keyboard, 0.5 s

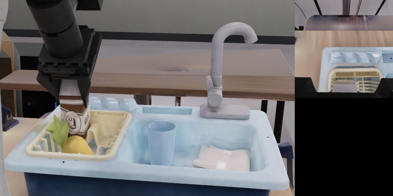R -125 237 666, 10 81 57, 99 -1 -15, 34. Camera 361, 0 33 94, 100 0 0

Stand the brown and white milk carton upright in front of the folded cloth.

> r42 w4 x34
